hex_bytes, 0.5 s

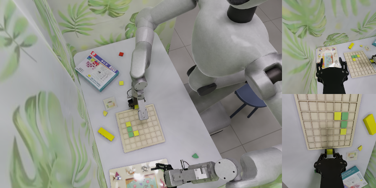R -25 942 358, -5 99 -13, -96 -8 -28, 24. L 60 742 -7, -79 60 -13, -18 -1 98, 71. Camera 985, 0 91 42, 100 0 0

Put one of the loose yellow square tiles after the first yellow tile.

AE38498757E2840814D14800800800800800800000
